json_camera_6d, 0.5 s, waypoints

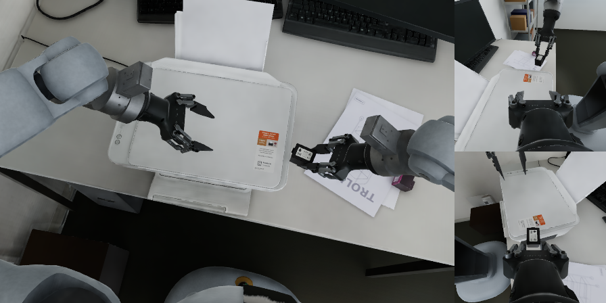R 175 16 833, -52 5 85, 44 -84 31, 35. L -33 -39 788, 70 26 67, -3 94 -34, 71. Camera 994, 0 -34 -94
{"right": {"position": [0.175, 0.016, 0.833], "rotation": [-0.735, -0.535, -0.417, 0.436, -0.844, 0.313], "gripper": 0.035}, "left": {"position": [-0.033, -0.039, 0.788], "rotation": [0.718, -0.213, -0.663, -0.031, 0.941, -0.336], "gripper": 0.071}}

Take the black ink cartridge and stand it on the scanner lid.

{"right": {"position": [0.148, 0.003, 0.824], "rotation": [-0.776, -0.436, -0.456, 0.314, -0.894, 0.320], "gripper": 0.020}, "left": {"position": [0.023, -0.033, 0.787], "rotation": [0.726, -0.128, -0.675, -0.146, 0.931, -0.333], "gripper": 0.070}}
